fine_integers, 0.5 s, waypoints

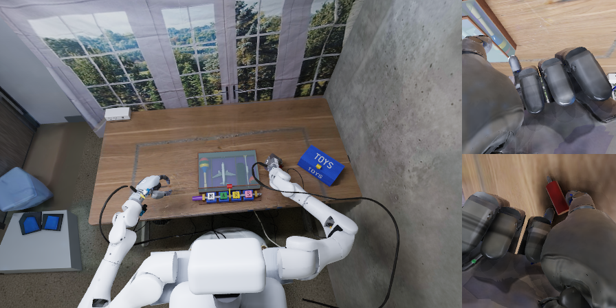R 582 -277 11, 26 -62 -74, -92 -38 0, 27, tips -44 -149 241, -41 -183 241, -15 -141 140, 8 -146 132, 23 -149 128. L 386 285 190, 15 -40 -91, 94 35 1, 32, tips -63 140 232, -62 178 231, -27 144 136, -6 144 133, 13 147 129. Camera -112 -8 1353, 51 0 -86, 0 -100 0
58154,-27689,1062,21694,-14494,8399,2683,-4420,-14876,24070,-4121,-18276,24057,-1458,-14061,13992,829,-14585,13196,2313,-14914,12830,38583,28500,19010,15738,22657,-3441,3166,-6297,13978,23192,-6174,17826,23132,-2727,14390,13620,-550,14353,13348,1325,14668,12899

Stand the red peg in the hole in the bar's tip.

58142,-27738,997,21669,-14474,8396,0,-4034,-15546,23807,-3882,-17539,23803,-1458,-14061,13991,827,-14589,13192,2313,-14915,12829,38587,28511,19003,15710,22660,-3425,3423,-6271,14033,23175,-6151,17768,23116,-2726,14388,13622,-553,14361,13338,1324,14675,12892
